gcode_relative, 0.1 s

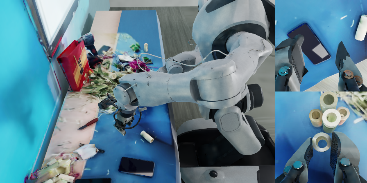R 378 -38 74, 76 8 -64, 10 -99 0, 23. L 445 290 167, 13 -11 -99, -66 -75 0, 40. Camera 388 916 942, 0 -74 -67, -100 1 -1

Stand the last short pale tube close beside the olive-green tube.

T1 G91 G1 X-0.4 Y-1.8 Z-1.5 A0.0 B0.0 C0.0 S12.6
T2 G91 G1 X0.0 Y0.0 Z0.0 A0.0 B0.0 C0.0 S41.0
